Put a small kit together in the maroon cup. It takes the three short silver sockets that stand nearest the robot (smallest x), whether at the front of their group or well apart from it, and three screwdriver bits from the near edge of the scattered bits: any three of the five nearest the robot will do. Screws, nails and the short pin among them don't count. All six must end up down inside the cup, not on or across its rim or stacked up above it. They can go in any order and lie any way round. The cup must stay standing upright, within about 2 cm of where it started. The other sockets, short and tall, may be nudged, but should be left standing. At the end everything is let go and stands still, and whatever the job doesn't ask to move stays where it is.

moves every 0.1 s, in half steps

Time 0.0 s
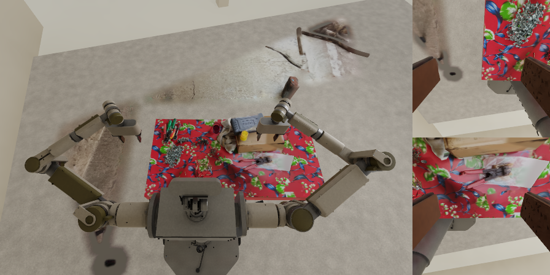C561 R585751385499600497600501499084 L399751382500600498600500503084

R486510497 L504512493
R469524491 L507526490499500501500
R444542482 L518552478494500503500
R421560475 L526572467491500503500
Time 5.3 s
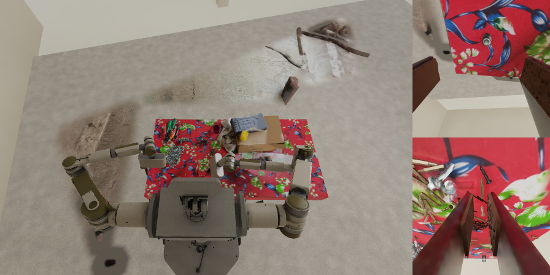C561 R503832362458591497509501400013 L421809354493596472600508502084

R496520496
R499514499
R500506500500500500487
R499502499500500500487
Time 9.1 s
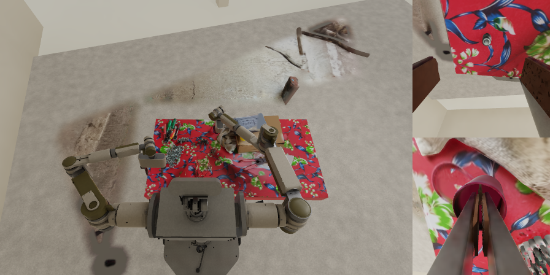C561 R520828449494599515509516402006 L421809354493596472600508502084

R499502499500500500507
hold
hold
hold
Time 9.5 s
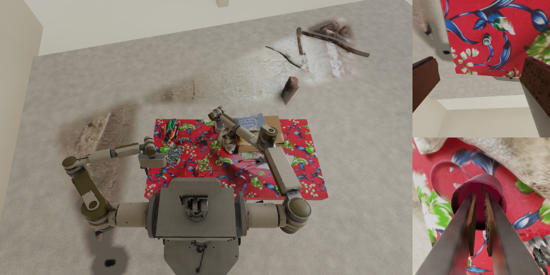C561 R520828449494599515510516402007 L421809354493596472600508502084

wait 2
R506494506
R510486510
R505472509
R503460506
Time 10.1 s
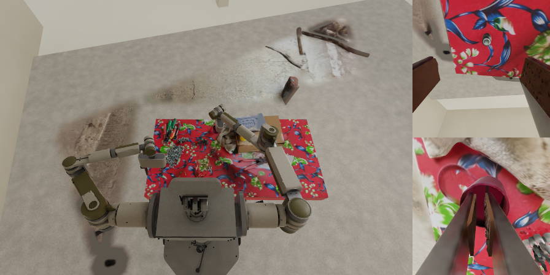C561 R520825450494599515510516402007 L421809354493596472600508502084

R499456493499496501500
R493452481496492504500
R482468449493486507500
R472484419493482510500
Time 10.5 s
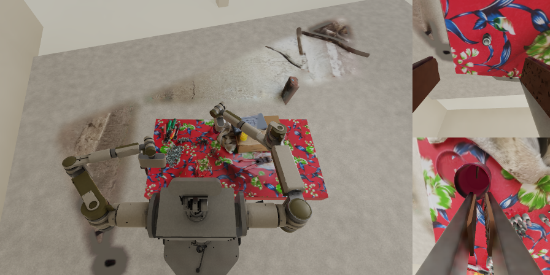C561 R517816442488599511518513402007 L421809354493596472600508502084

R466496394490476512518
R464502383487470512518
R462504379484466515505
R462504382483466517500
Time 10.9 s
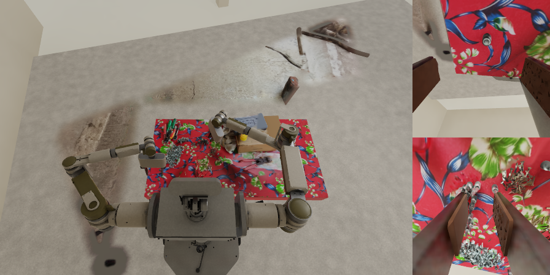C561 R508816416477597496539506408025 L421809354493596472600508502084

R461504377483466517500
R461504380484466515500
R459504379484466515500
R459502379484468515500
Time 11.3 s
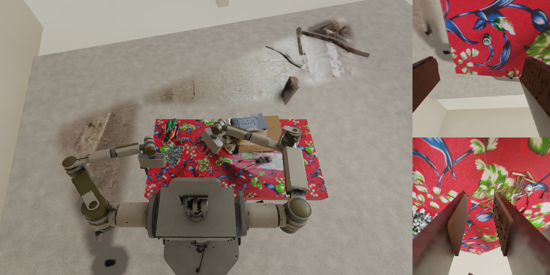C561 R499817390469592477561501421025 L421809354493596472600508502084

R459502379485472514500
R458504377487474512500
R467522401490480510500
R475538427494486506500
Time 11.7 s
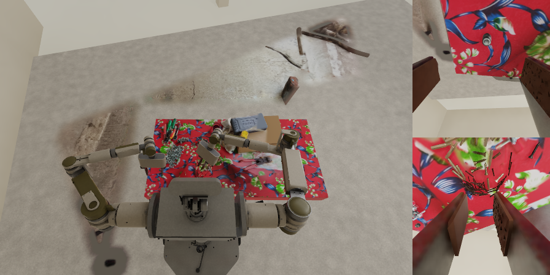C561 R492819369467588465573500432025 L421809354493596472600508502084

R486542456497494503500
R492540477
R497528491
R499518496
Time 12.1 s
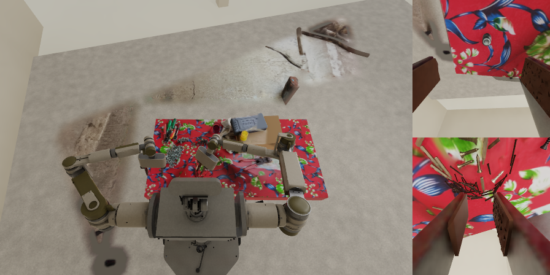C561 R490827363467587463575500434025 L421809354493596472600508502084

R499508499
hold
hold
hold
